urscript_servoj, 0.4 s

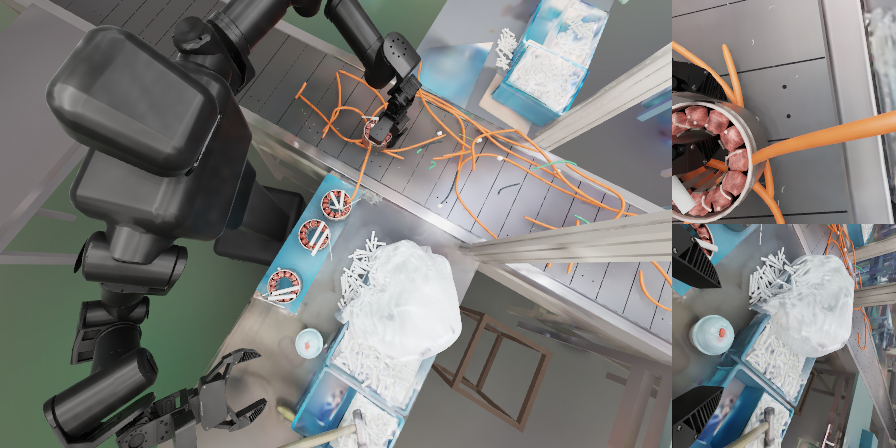R joints 35 -25 -78 -151 -28 70 70, 267 -440 231, 77 31 -56, 38 -92 0, 94. L joints 79 117 64 -97 2 6 -69, 459 339 39, 0 0 -100, -89 45 0, 31. Camera 371 -159 825, -4 18 -98, 98 21 0
servoj([0.6111, -0.4358, -1.3640, -2.6412, -0.4824, 1.2151, 1.2283]) # right
rq_move(0) # right
servoj([1.3799, 2.0344, 1.1125, -1.7012, 0.0270, 0.1059, -1.2026]) # left
rq_move(172) # left

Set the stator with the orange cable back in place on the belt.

servoj([1.3884, 2.1166, 1.1222, -1.6497, 0.0595, 0.1324, -1.1981]) # left
rq_move(255) # left
